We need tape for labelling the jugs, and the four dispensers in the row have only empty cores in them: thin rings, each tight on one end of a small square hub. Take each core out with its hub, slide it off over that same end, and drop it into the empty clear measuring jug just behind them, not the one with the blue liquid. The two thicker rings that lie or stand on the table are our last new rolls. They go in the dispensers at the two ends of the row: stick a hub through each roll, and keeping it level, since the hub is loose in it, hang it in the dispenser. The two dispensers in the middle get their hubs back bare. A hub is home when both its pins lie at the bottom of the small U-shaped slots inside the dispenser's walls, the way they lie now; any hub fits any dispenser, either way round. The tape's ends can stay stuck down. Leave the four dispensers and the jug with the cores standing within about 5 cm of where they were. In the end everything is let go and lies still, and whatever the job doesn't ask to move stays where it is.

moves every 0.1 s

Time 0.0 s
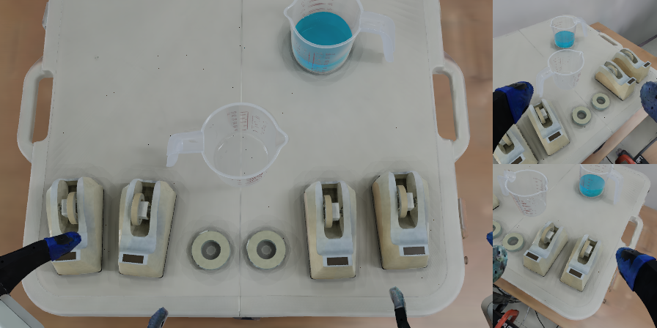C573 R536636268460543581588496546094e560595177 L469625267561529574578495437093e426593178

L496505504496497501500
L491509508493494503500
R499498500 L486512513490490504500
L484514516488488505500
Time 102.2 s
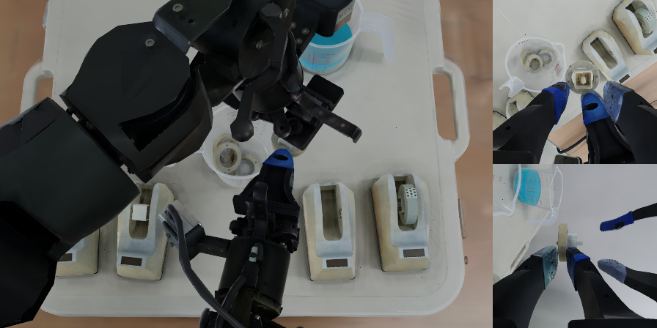C573 R503643296521523595498403524007e538615224 L505637302523597503579483442031e456584262

L498514496
L498511497
L498508499
L498508499
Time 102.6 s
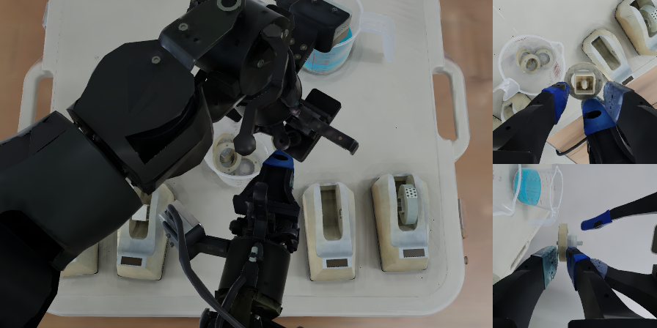C573 R503643296521523595498403524007e538615224 L505641301523597503580483442031e456586261

L498505499
L498503500
L498501500500500500469
L498501500500499500469
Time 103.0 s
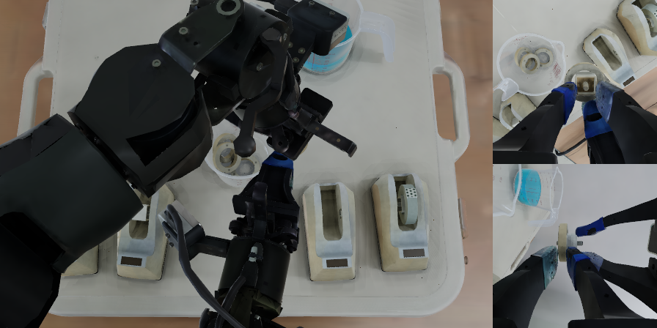C573 R503643296521523595498403524007e538615224 L505642301523597502580483443017e456587261

L499500500500500500483
L499500500500500500484
L499500501500500500484
R499502500 L499498501
R500504500 L500496501
R500505499 L500494502
R501507498 L500493502
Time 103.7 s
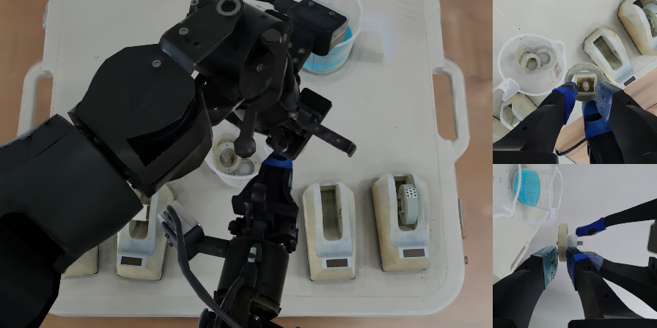C573 R503643296521522595498403523007e538615224 L505642301522597502580483443017e456587261

R501507498 L500493502
R501507498 L499494502
R501507498 L500495502
R501507498 L500495501
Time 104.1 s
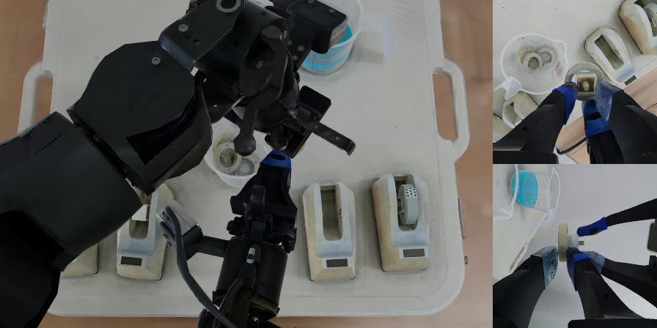C573 R502643296521520596499402521007e537615224 L504642301522598502580484442017e455586261

R501507498 L500495501
R501507498 L500496501
R501506498 L501495501
L501497501
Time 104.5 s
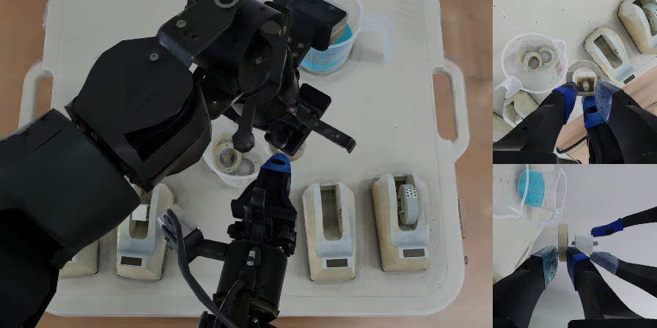C573 R502645296521523595499403524007e537615224 L504640301522598502580483442017e455586261

hold
hold
hold
R498500502499501504494 L495490504503500497490
R495501504496502507494 L491480509505501494490
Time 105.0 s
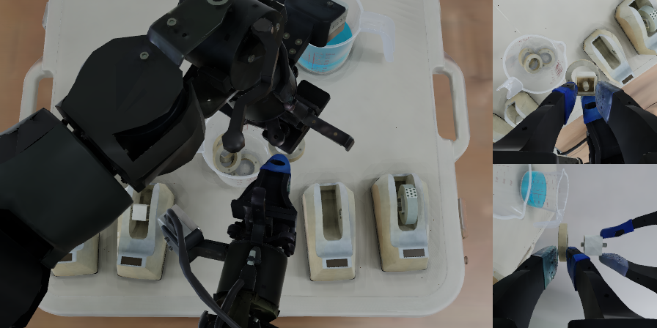C573 R503646296521526594501403526007e536615224 L503638302525597504579482442017e452585261

R493502506494505512494 L483467515509501491490
R489501508493506515494 L480457518512502489490
R488500508492506516494 L478455516514502488490
R489500509492506516494 L478457513514502487490
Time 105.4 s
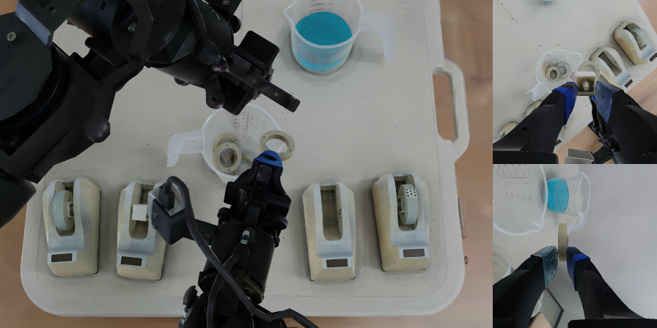C573 R499649297522541588522410537007e533615225 L496622308540590518575479437017e439583258

R490500508492506516494 L477466498513503487490
R490499508492506515494 L474474487513502488490
R490498508492507515494e494496513 L472487471512503489490
R490498508492507516494e496495515 L472492462512503488490e457517447
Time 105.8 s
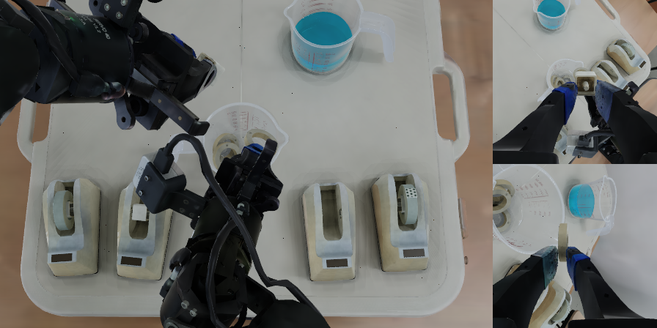C573 R495651300518557580544423546007e529614227 L485611303557575533569478431017e421584246

R492497509493506515494 L471495456511503488490e460511437
R493499507493506515494 L471496455512503488490
R493498507492507515494 L469497454512503489490
R491498506492506516494e499495513 L469498452510503490490
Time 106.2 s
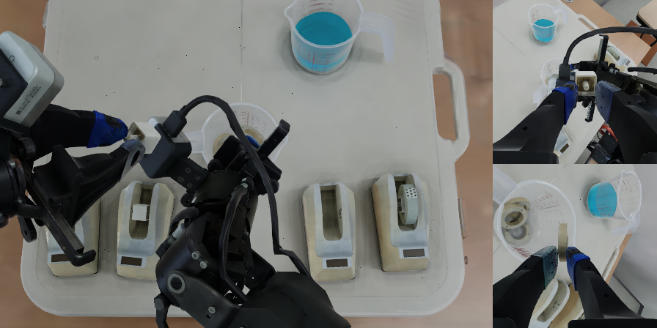C573 R492651301511571570563441550007e527613231 L473606287572554544562480424017e406578221

R492498507492506516494e502494515 L471500455508502491490
R495498508493506514494 L474502457507503493490
R497498508493507513494 L481506467503503496490
R496500506493506513494 L487509477498501498490e507469505
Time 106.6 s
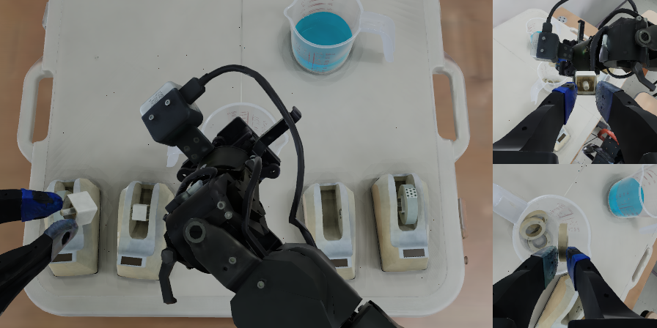C573 R490652303502579561578461549007e528611235 L464605274578540548558483420017e403549213

R495499505495504510494e504495512 L495504490e504487505
R497499503497503506494e507494513 L497504495
R501497504 L499502498
R502498502 L499502498
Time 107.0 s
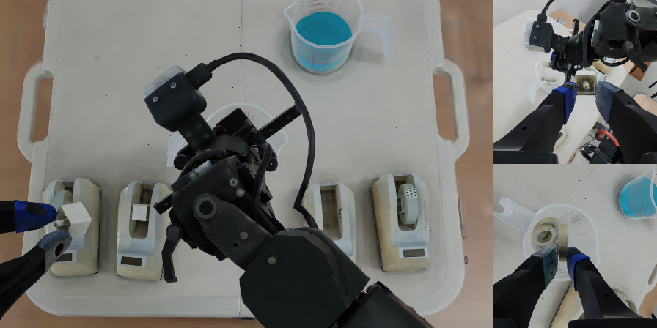C573 R488651304497582558582469548007e529610237 L463605272578540548558482420017e404546214

L500502498
L500502498
L500502498
hold
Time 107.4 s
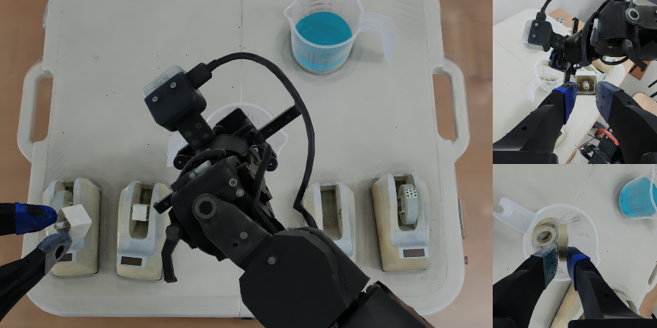C573 R488651304497582558582469548007e529610237 L463605272578540547558481420017e404546214

hold
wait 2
R503511501 L504506499503501498490
R506522502 L509513498505501496490
R507519500499500499520 L516524496507500493490
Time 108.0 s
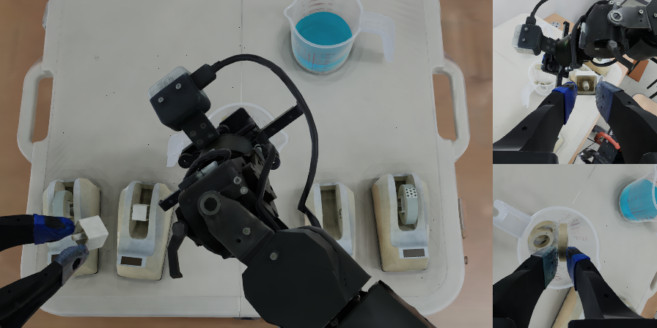C573 R489655305497581559582469548009e529610238 L467609270581535547554484417017e403553214

R504508499499500499520 L519530496510500491490
R500490499500500500514e509496509 L521534495510500490490
R499478499e511494512 L521535496511500490490
R504460499498499501500 L521534497511500490490
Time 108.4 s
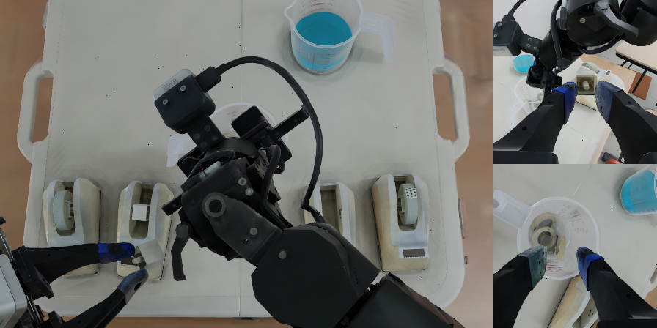C573 R490654304497583556582470548025e532609239 L475619268586518548550491414017e404576211

R506451494495500504500 L521535499510500490490
R512458489491501506500 L525532505510500491490
R516469484488501508500 L528529512511500491490
R520476482486502508500e532486513 L530521520510500492490
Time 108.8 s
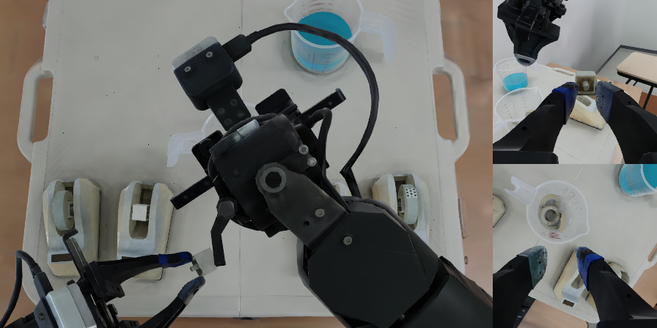C573 R495637297489591540585487551025e539606243 L486633269587497548548499413017e417599211

R520478482486502508500e549467525 L531516527508500493490
R524477485488502506500 L531508533508500494490
R526477486489502504500 L531506535507500495490
R518491486489501505500e528478503 L527503531506500496490
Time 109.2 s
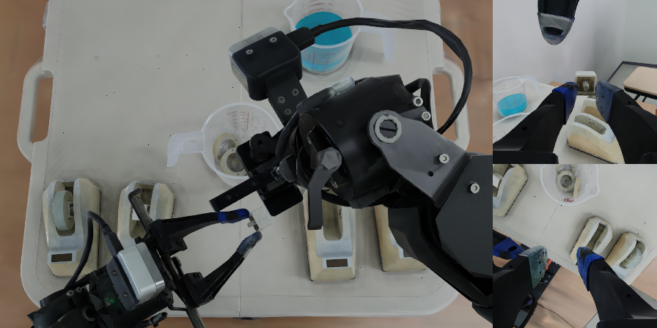C573 R502629289480596521587508549025e555595249 L499636280587484547548505412017e432610221

R514503489491501504500 L524503527505500497490
R508509494495501502500 L516503518503500498490
R501510497 L511502512502500499490
R499506499e504495502 L505501506
